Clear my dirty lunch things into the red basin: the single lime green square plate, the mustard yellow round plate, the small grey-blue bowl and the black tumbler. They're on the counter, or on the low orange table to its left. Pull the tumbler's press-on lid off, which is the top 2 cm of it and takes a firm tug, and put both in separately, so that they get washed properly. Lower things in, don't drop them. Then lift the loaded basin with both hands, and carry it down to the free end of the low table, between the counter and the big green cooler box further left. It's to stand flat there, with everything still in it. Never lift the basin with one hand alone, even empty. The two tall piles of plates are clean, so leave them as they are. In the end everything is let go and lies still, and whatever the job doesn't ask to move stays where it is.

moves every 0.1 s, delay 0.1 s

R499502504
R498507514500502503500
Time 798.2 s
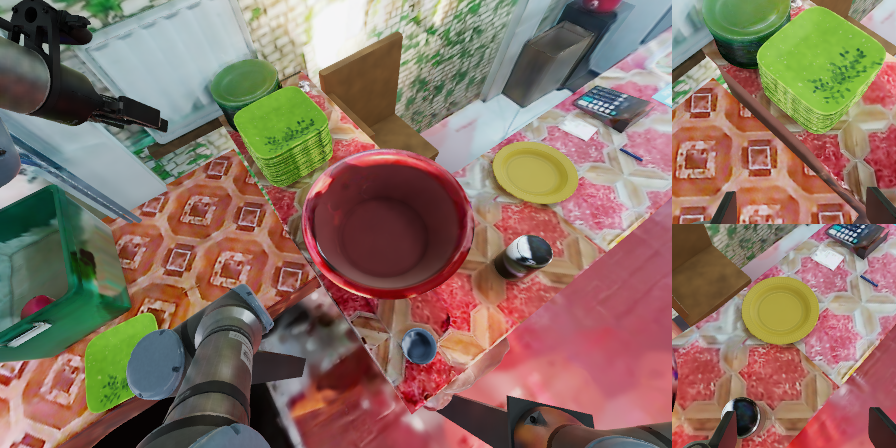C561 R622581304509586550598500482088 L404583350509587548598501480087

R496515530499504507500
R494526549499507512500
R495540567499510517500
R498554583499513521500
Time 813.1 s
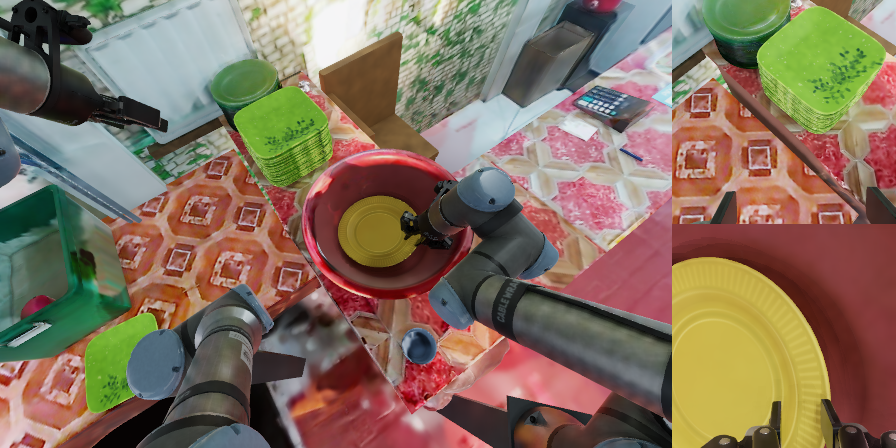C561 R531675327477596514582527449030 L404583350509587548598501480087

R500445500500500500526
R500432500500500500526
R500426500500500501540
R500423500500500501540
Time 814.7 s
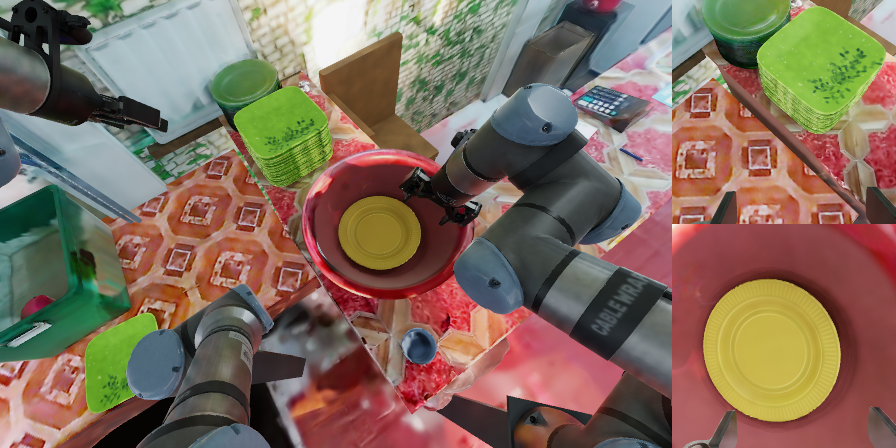C561 R530637327477596515582528449087 L404583350509587548598501480087

R500502500
R500502500
hold
hold
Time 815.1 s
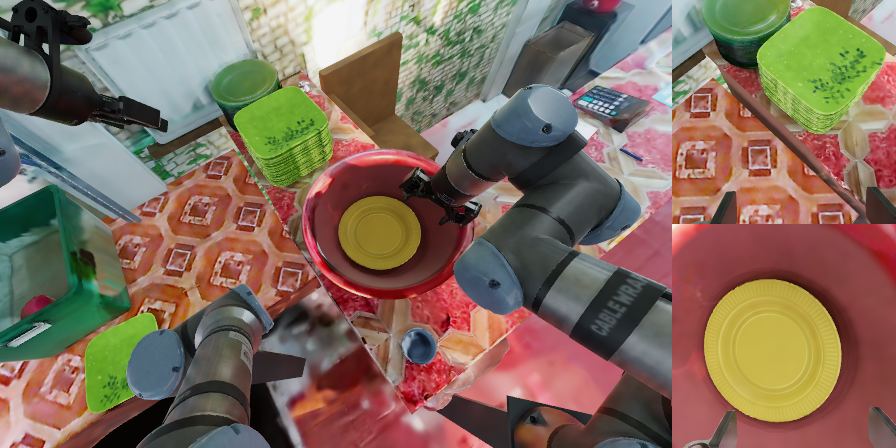C561 R530638327477596515582528449087 L404583350509587548598501480087

hold
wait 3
R504500500499502500500
R515501501497507500500
R531504501495516500500
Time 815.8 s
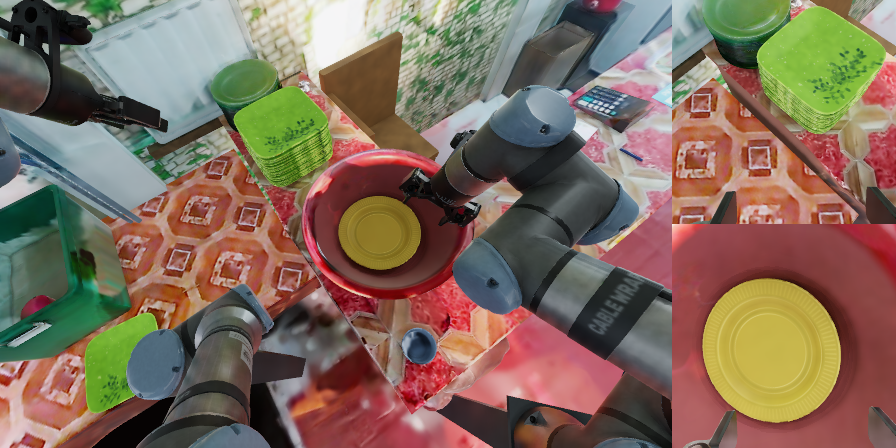C561 R531638327477596515581527448087 L404583350509587548598501480087

R549506501493526500500
R568509499491537500500
R583512495489546500500
R595514490487553500500
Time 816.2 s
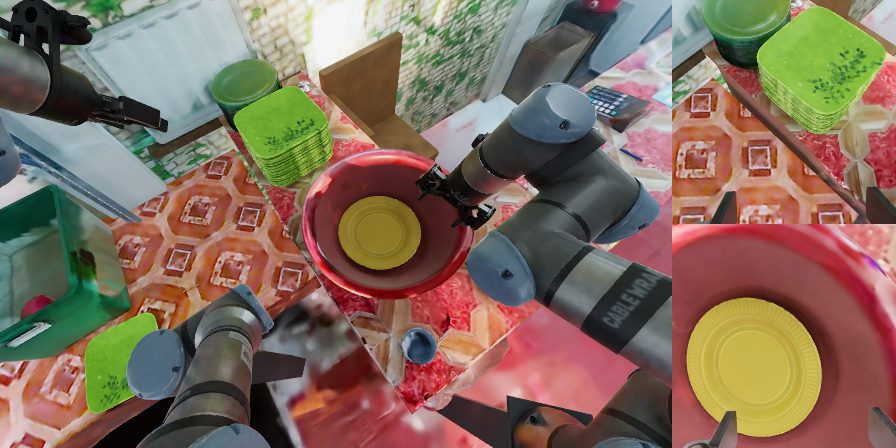C561 R543640328480597513567523429087 L404583350509587548598501480087

R603515484486559500500
R605516477486562499500
R604516471486562499500
R598516467487561499500
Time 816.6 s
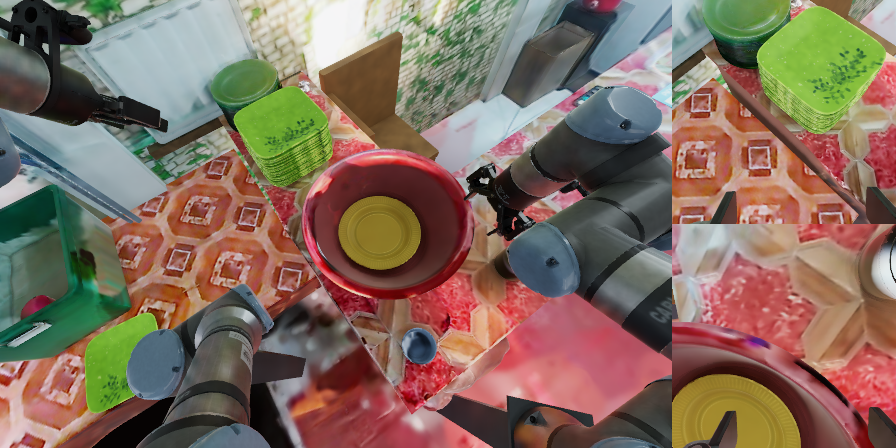C561 R568644324486599510525513404087 L404583350509587548598501480087

R589515465488557499500
R577513466489551499500
R563510469491542499500
R546507476494531499500
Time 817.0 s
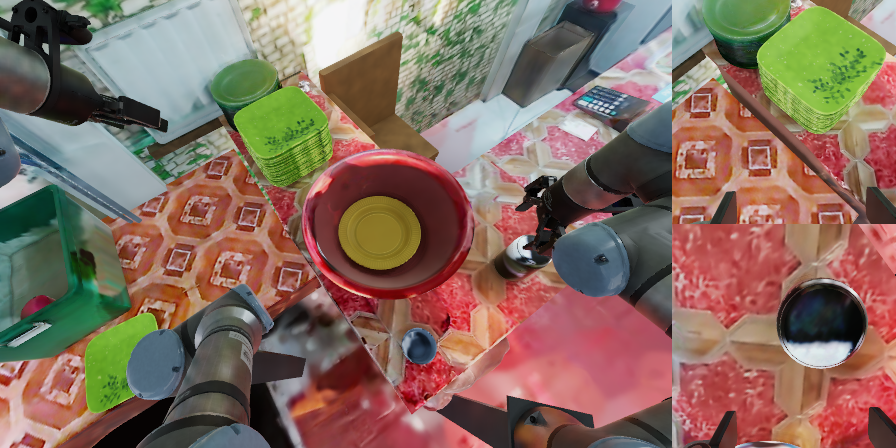C561 R588648316491599505480503402087 L404583350509587548598501480087

R530505484496520499500
R517503490498512500500
R509501495499506500500
R504500497500503500500
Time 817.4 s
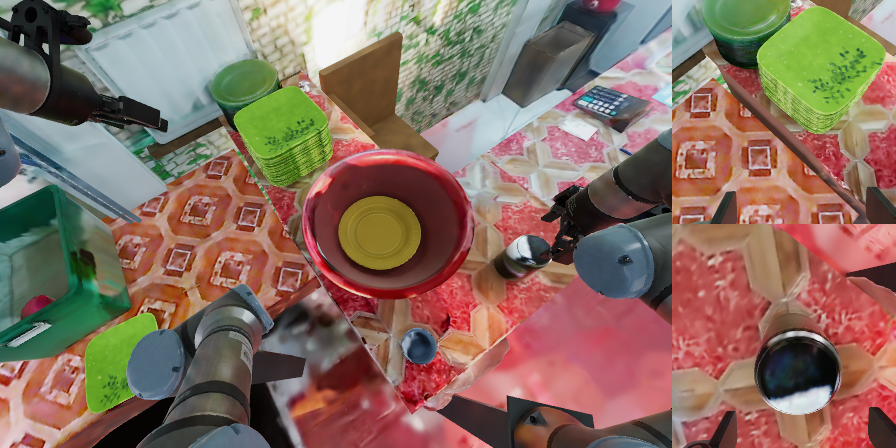C561 R595649312492600503464500407087 L404583350509587548598501480087

R502500498
hold
hold
hold
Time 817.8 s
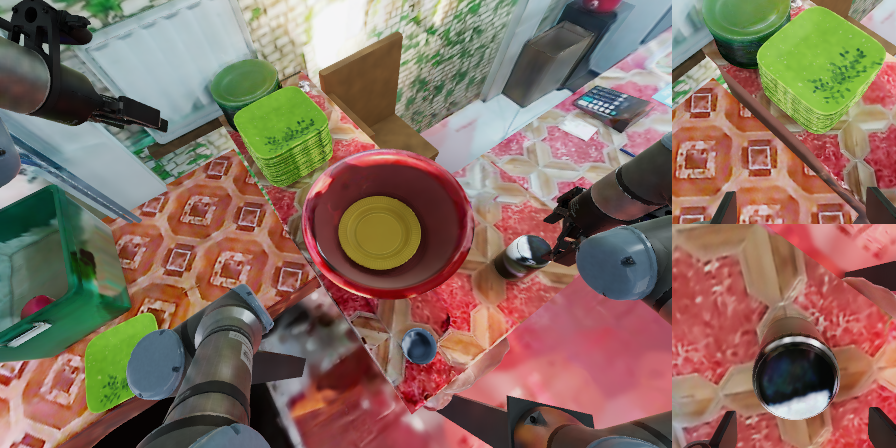C561 R596649312492600503463500407087 L404583350509587548598501480087

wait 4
L498501500
L491504501499498499500
L481509502498495498500
L468515503497491497500
L454522503496487495500
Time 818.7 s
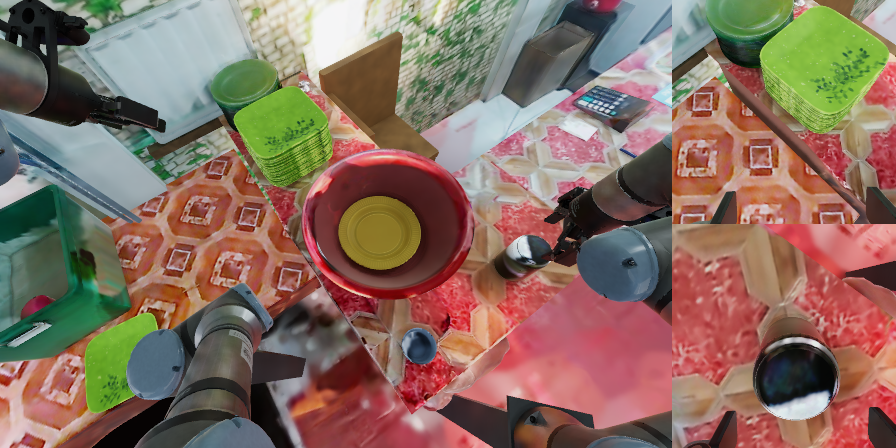C561 R596649312492600503463500407087 L399585350508588548599500483087

L440528502495483494500
L427534498494480492500
L415539493494477490500
L404544486494473489500
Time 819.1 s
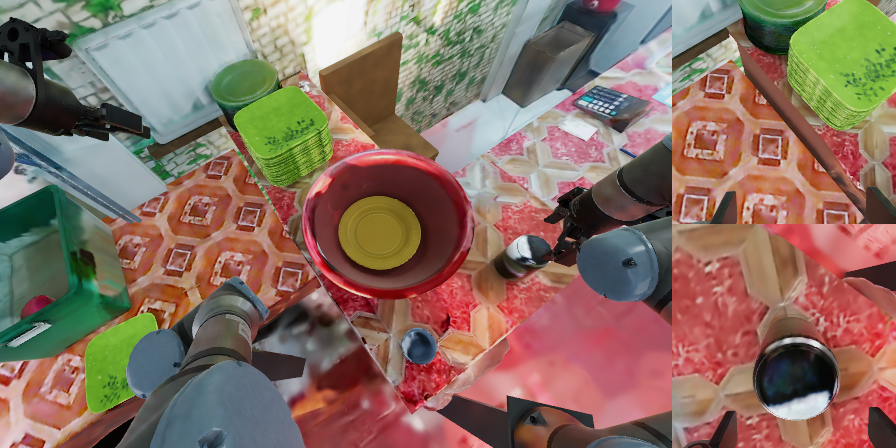C561 R596649312492600503463500407087 L383592350506589545600494499087

L396548476494470487500
L390552466495468485500
L387555454496465484500
L413543461497473487500
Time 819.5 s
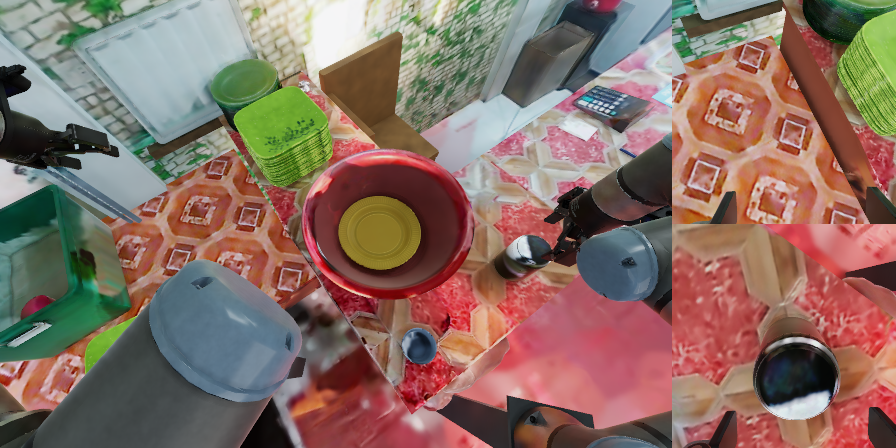C561 R596649312492600503463500407087 L357604344505591542595483525087

L414545451498471486500
L414547440499469485500
L410552425500465483500
L429542437501472487500
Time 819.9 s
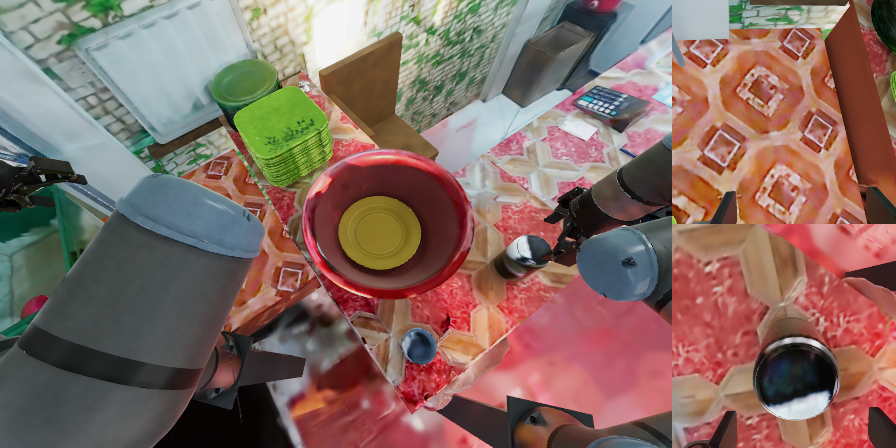C561 R596649312492600503463500407087 L338613333505591542585474546087

L431544427502470486500
L435546417504468485500
L435550403505464484500
L451540420505470487500
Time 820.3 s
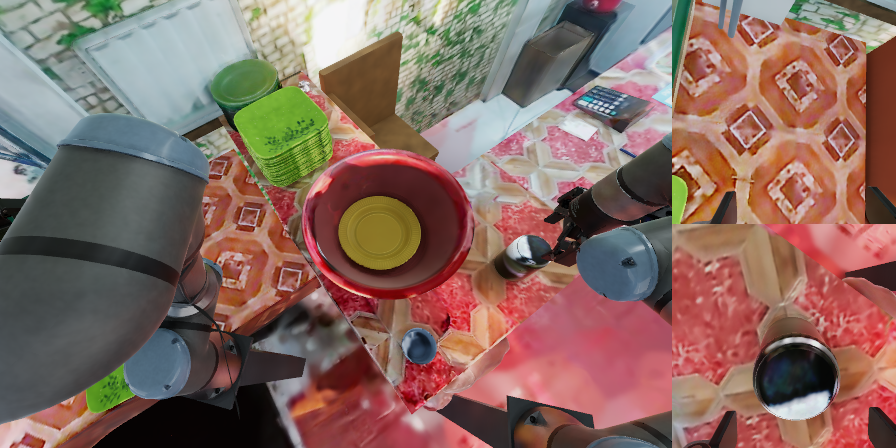C561 R596649312492600503463500407087 L319626311504589545563463568087

L456541413506468487500
L463542407508467487500
L467545397510464486500
L473546390511461486500
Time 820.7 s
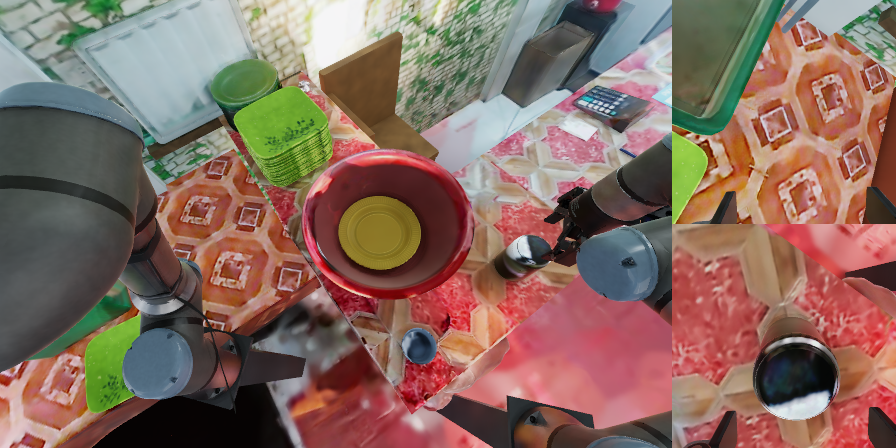C561 R596649312492600503463500407087 L310634292501587550542454578087

L482546388513460487500
L491543390513460488500
L499540396514462490500
L505537403514464492500
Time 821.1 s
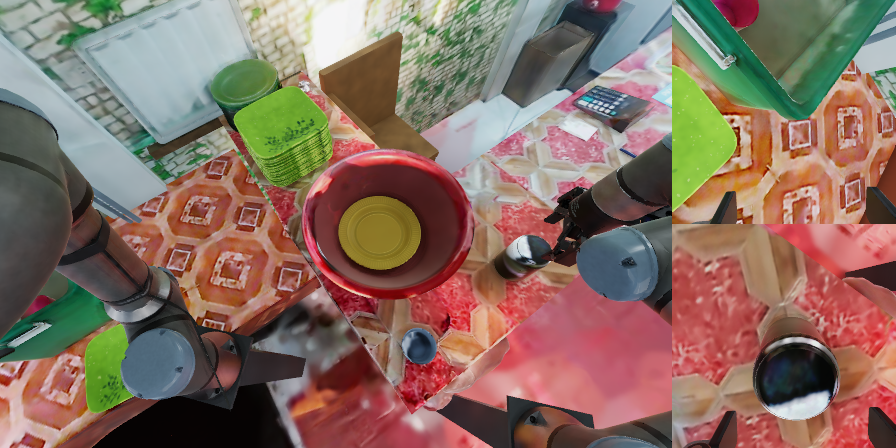C561 R596649312492600503463500407087 L305646262491581558506442581087

L510533412513466493500
L514530421513469495500
L516526431512472496500
L517522442510475497500
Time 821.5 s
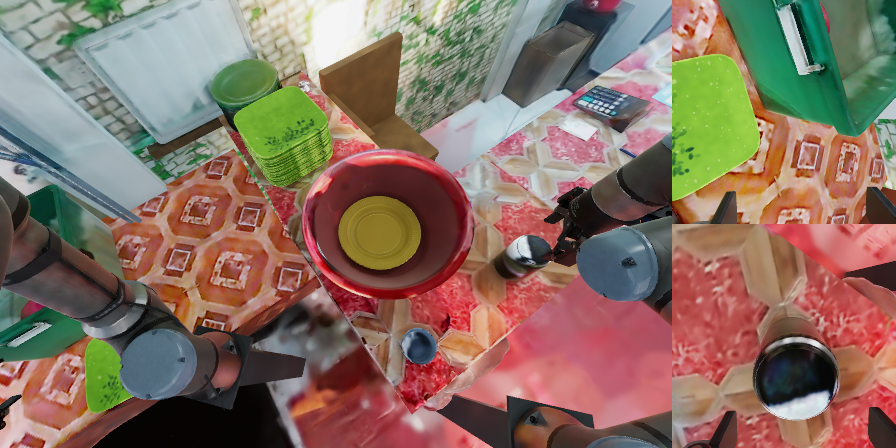C561 R596649312492600503463500407087 L308654242478575563482434573087

L515518453509479498500
L513514463507484498500
L510510474505488499500
L506506484504493499500
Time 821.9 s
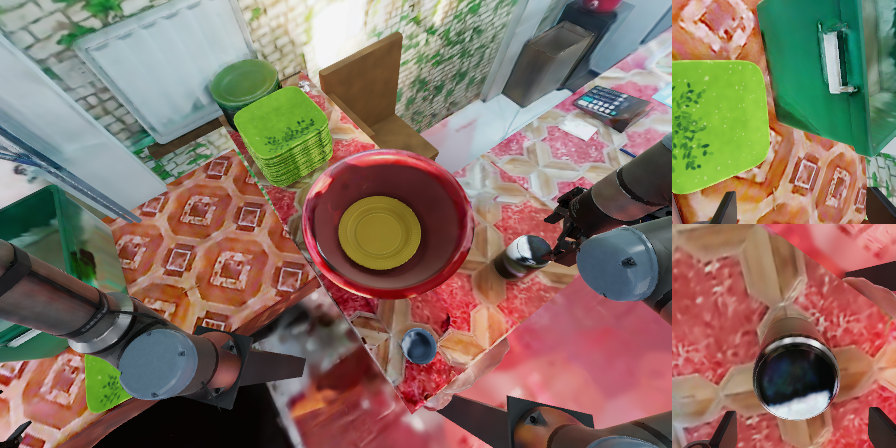C561 R596649312492600503463500407087 L311657233471572563471430566087

L504504491502496499500
L502502496
L501501499
hold
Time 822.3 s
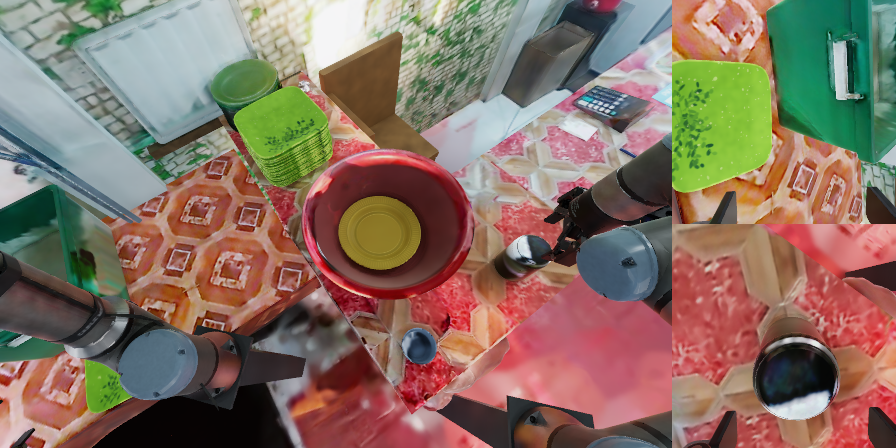C561 R596649312492600503463500407087 L312658231469571563469430564087

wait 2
L500504499
L498513495
L495528489
L493546484
L491564481
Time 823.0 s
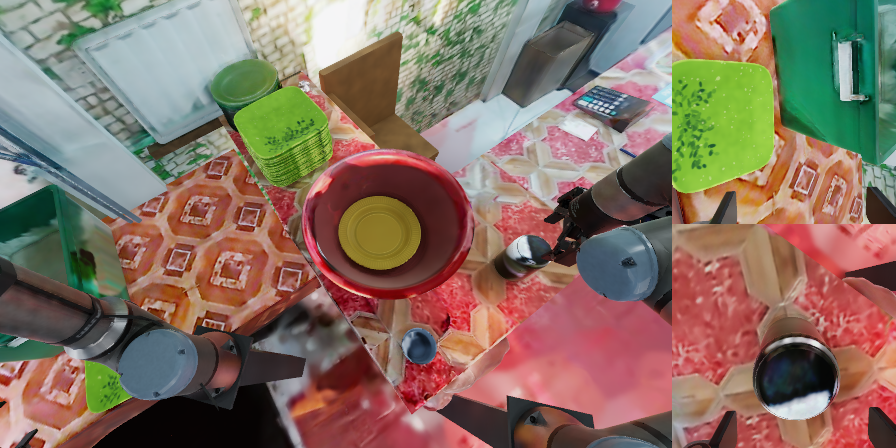C561 R596649312492600503463500407087 L311664229469571563468429563087

L491580481
L493593483
L495601489
L498605496
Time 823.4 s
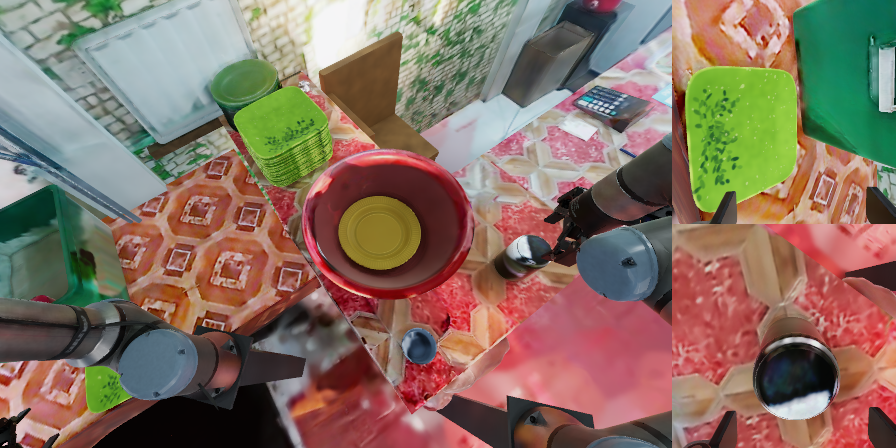C561 R596649312492600503463500407087 L309682225469571563468429563087

L502605504
L505600512
L508591517
L509578520
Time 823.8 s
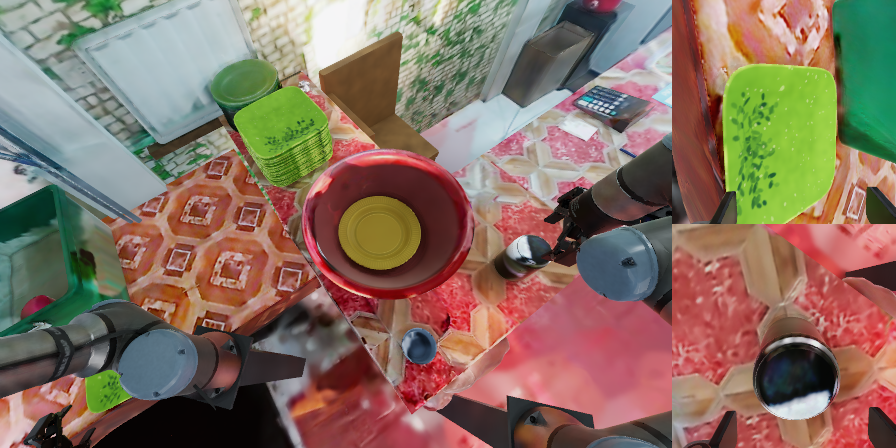C561 R596649312492600503463500407087 L310707226469571563468429563087

L509563520
L507545516
L505529511
L503516507
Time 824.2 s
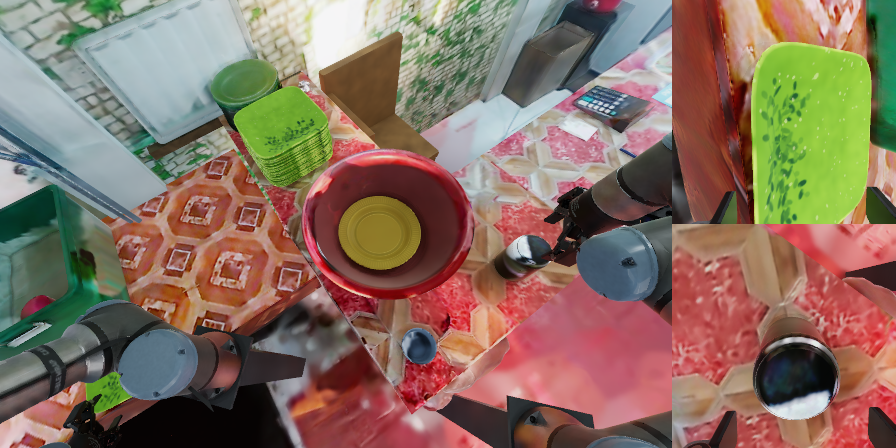C561 R596649312492600503463500407087 L312721230469571563468429563087

L501508503
L500504501
hold
hold
